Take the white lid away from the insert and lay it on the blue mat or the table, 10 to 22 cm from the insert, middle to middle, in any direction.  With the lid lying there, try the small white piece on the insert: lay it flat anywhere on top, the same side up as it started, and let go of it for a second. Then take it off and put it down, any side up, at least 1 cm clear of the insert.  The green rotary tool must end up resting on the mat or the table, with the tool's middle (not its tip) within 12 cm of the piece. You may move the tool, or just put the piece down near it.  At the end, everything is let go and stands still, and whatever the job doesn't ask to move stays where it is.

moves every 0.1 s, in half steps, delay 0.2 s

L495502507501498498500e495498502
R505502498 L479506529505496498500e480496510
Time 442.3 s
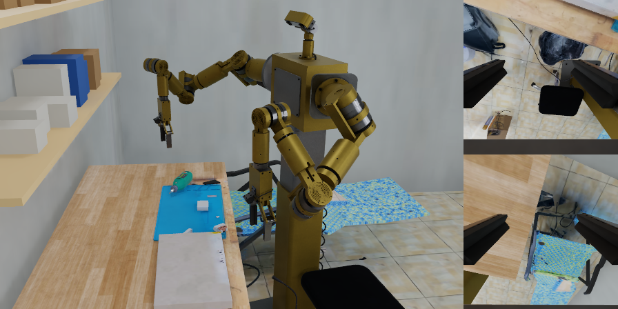C520 R423697806501600501462500593091e444644851 L521696591501600500465501594091e558648565

R505502498 L458510553508490495500e463492519
R503502497 L439514574510484491500e445484529
L426516586510480491500e433478538
L415518593508476490500e426472546
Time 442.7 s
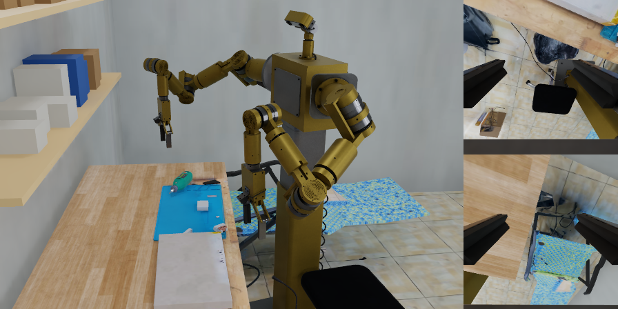C520 R422696806501600501463500593091e444644852 L515698599505600504459498591091e553646568

L405520593503472491500e421462554
L397518584498468495500e419454558
L394516570492466497500e424448562
L391512554489466500500e430442564
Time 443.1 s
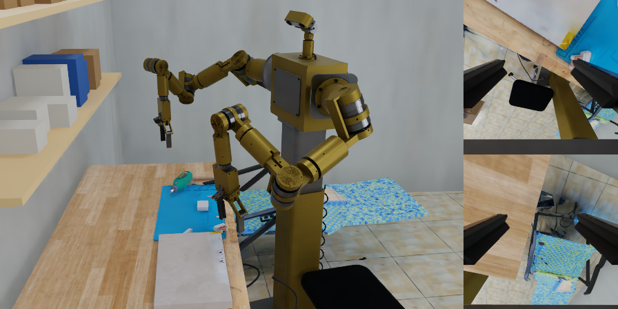C520 R423697806501600501463500593091e444644851 L497703618510599511440498580091e538640577

L392506535487466506500e442444562
L400500519486468510500e452448555
L412494509488474510500e463454548
L431492503490480509500e474464537
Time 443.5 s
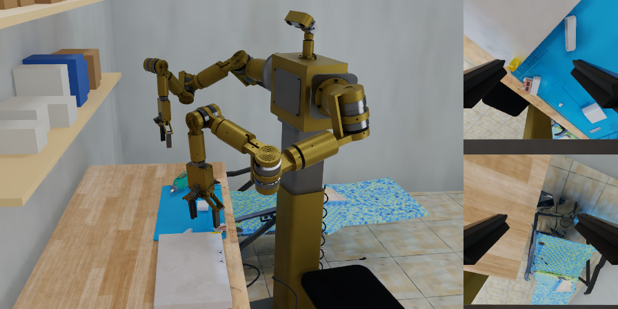C520 R423697806501600501463500593091e444644851 L474706627506600506420502560091e525629589

L460492500494488506500e486478522
L485494501e494490511
L495498502
hold
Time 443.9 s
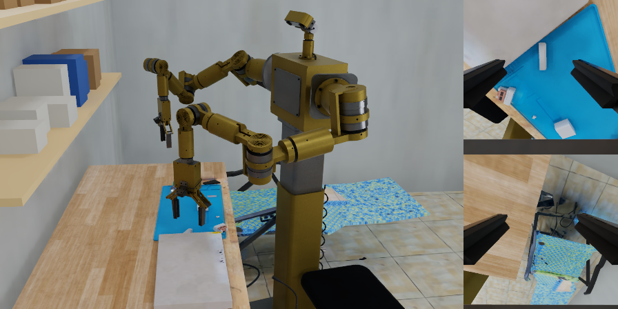C520 R423697806501600501463500593091e444644851 L463706627501600500413501549091e520623596

hold
hold
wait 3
L500502500500496500460
L499508502500492500460
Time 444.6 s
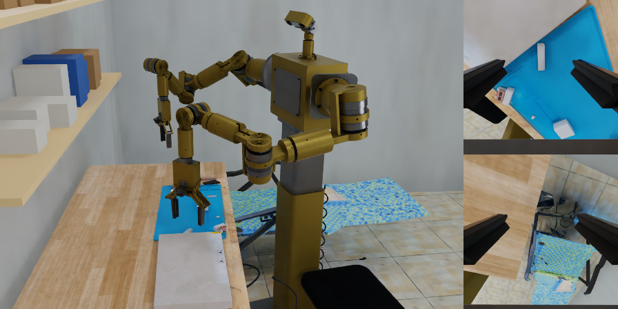C520 R423697806501600501463500593091e444644851 L462705628500600500413500549091e519623596

L497510503500490500460
L497510501500490500468
L499510502500490500485
L499512502500490500495
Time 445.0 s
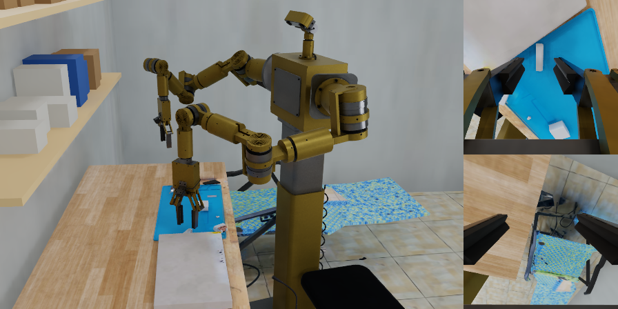C520 R423697806501600501463500593091e444644851 L461706628500600500410500544040e519623597

L499512502
L500510500
L500508500
L500508500
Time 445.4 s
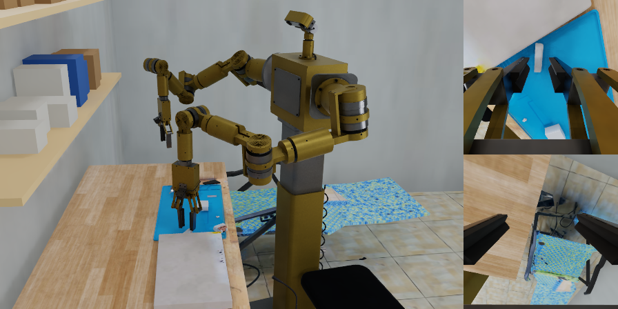C520 R423697806501600501463500593091e444644851 L461708628500600500408500540030e519624597

L500506500
L502506501
L500506500
L501506498
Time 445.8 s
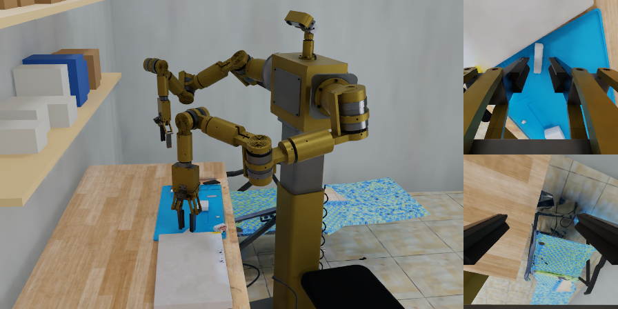C520 R423697806501600501463500593091e444644851 L461710628500600500408500540030e519625597

L500506500
L502506501
L501506498
L501506498
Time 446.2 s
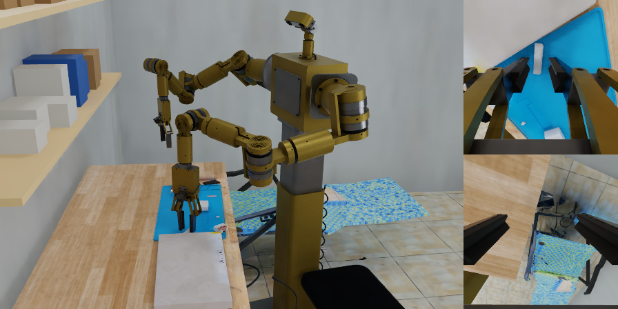C520 R423697806501600501463500593091e444644851 L461711628500600500408500540030e520625597

L500504500
L500504500
L500506500
L500506500
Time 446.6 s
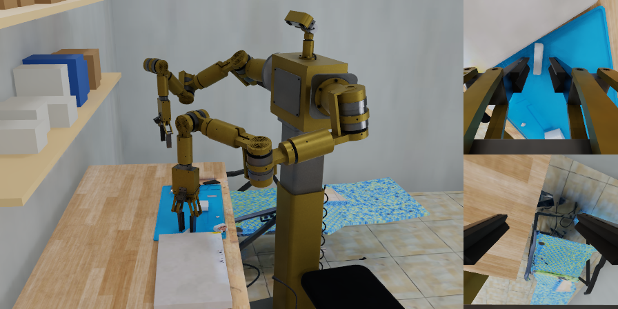C520 R423697806501600501463500593091e444644851 L461712628500600500408500540030e520626597

L503506499
L501506498
hold
hold
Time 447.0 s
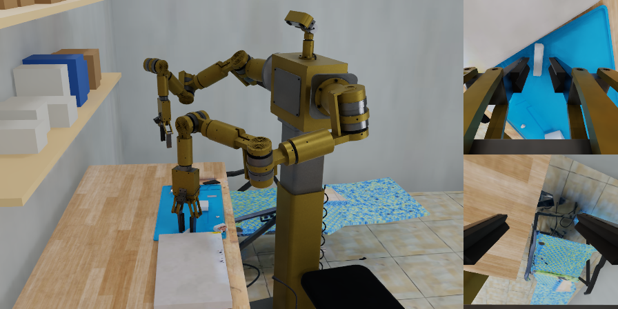C520 R423697806501600501463500593091e444644851 L461713628500600500408500540030e520626598

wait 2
L500500500500498500495
L500500500500498500495
L500500500500500500492
L500500500500500500492
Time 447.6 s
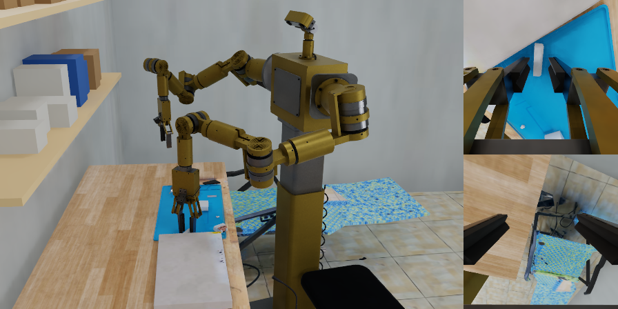C520 R423697806501600501463500593091e444644851 L461713628500600500408500539028e520626598

L500500500500500500492
L500500500500500500492
L502500501500500500492
L500500500500500500493
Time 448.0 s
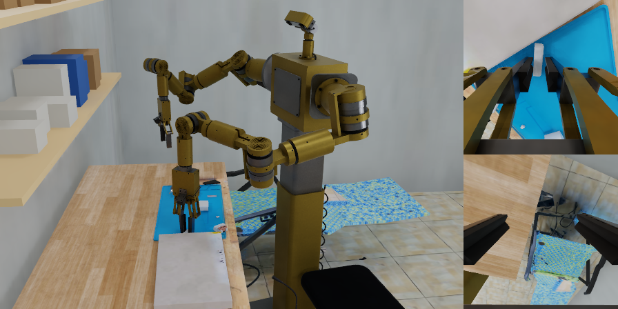C520 R423697806501600501463500593091e444644851 L461713628500600500408500539017e520626598

L500500500500500500494
L500500500500500500495
L500500500500500500495
L499494502500500500506
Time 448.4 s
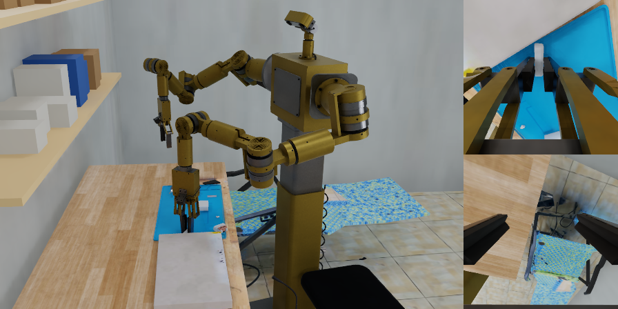C520 R423697806501600501463500593091e444644851 L461713628500600500408500539012e520626598

L500488500
L492482504500516500500
L487480508500532500500
L481486512500536500500
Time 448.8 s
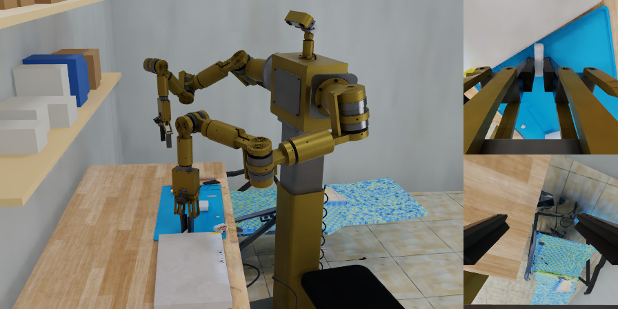C520 R423697806501600501463500593091e444644851 L461712628500600500409500542012e519626598

L477494515500536500500
L475498516500534500500
L477502515500532500500
L488500510500518500500
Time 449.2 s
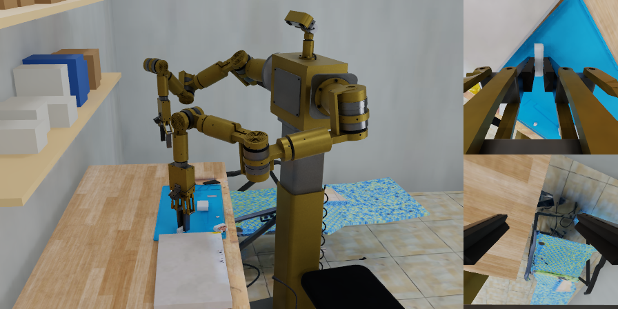C520 R423697806501600501463500593091e444644851 L457710630500600500424501565012e517623603

L490504509500520500500
L487510508500530500500
L492508505500520500500
L497506503
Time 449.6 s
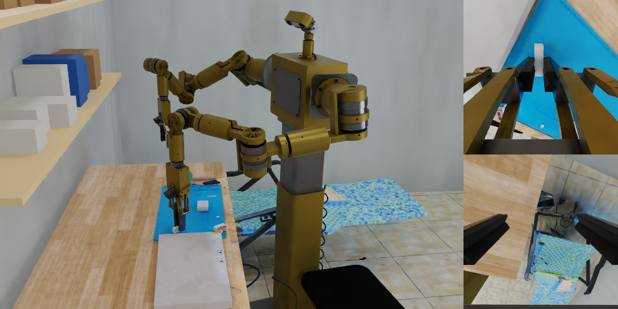C520 R423697806501600501463500593091e444644851 L454711632501600500439500579012e515621607

L500510500
L500510500
L500508500
hold
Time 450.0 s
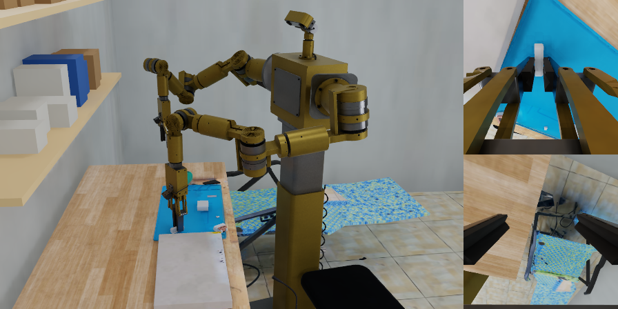C520 R423697806501600501463500593091e444644851 L453712633500600500444500583012e515622609

hold
L500500500500500500516
L500500500500500500516
L500500500500500500512
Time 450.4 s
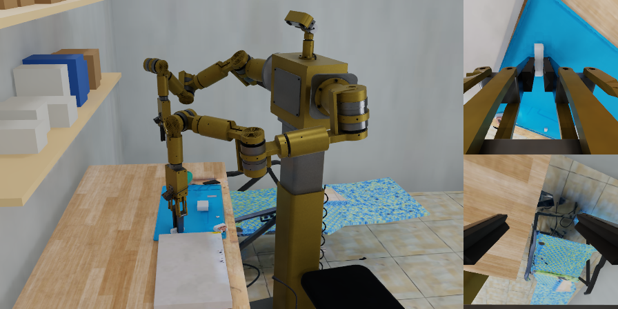C520 R423697806501600501463500593091e444644851 L453713633500600500444500583013e515622609

hold
hold
hold
hold
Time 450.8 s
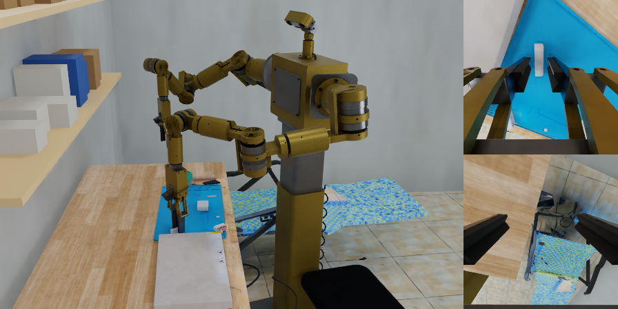C520 R423697806501600501463500593091e444644851 L453713633500600500444500583026e515622609

L500494500
L500488500
L500480500
L500474500
L497474501
L497474501
L498484499
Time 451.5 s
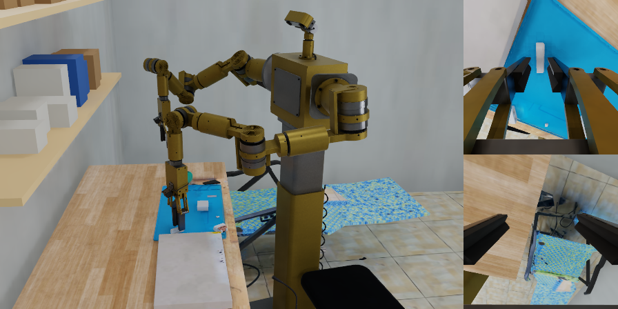C520 R423697806501600501463500593091e444644851 L453709633501600500444501583026e515620609

L498494499
hold
hold
L502500505e501502498
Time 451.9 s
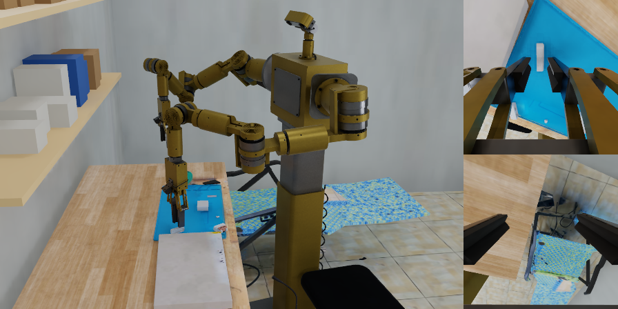C520 R423697806501600501463500593091e444644851 L453707633500600500444501583026e515619609

L513502522e502506494
L527504542e503510492
L544506556e503512491
L555506565e506514489
L567506567e505516491
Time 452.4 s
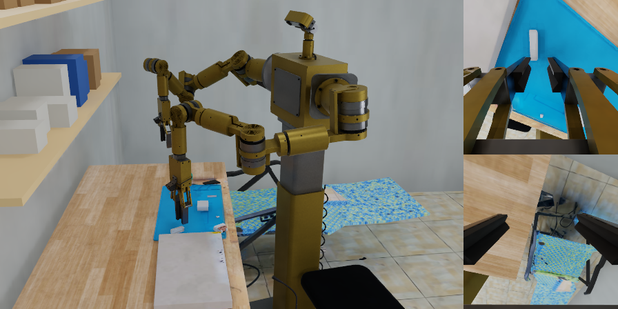C520 R423697806501600501463500593091e444644851 L457706640500600500443500582026e515620608

L578506566e505518491
L581506557e505518491
L579504548e505516491
L569504538e505514493
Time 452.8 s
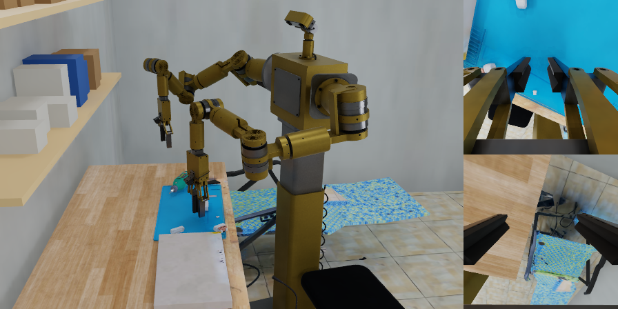C520 R423697806501600501463500593091e444644851 L471707654500600500443500582026e516623606

L554502526e504510495
L534500512e503506497
L511500504e501502498
hold
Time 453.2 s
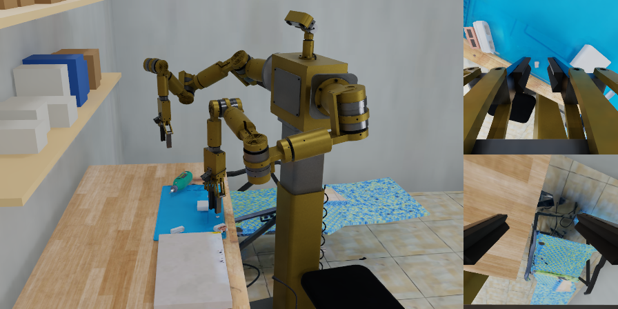C520 R423697806501600501463500593091e444644851 L484708661500600500443500582026e517626604

hold
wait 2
L503510499
L504516499
L504516499
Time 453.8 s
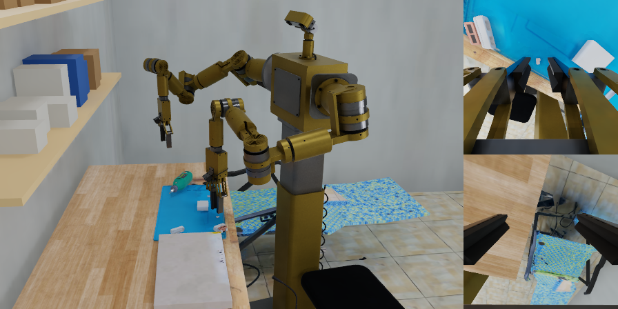C520 R423697806501600501463500593091e444644851 L486708661500600500444500583026e517626604

L503514499
L503514499
L503514499
L503510499
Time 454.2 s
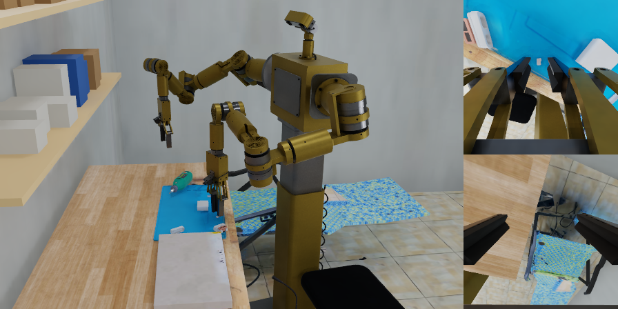C520 R423697806501600501463500593091e444644851 L486711661500600500444500583026e518628604

L502510501
L500510500
L500508500
L500506500
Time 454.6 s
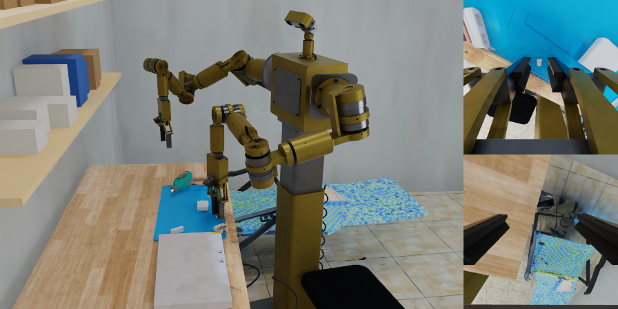C520 R423697806501600501463500593091e444644851 L486713661500600500444500583026e518629604

L500504500500500500495
L500500500500500500495
L501500498500500500492
L500500500500500500492
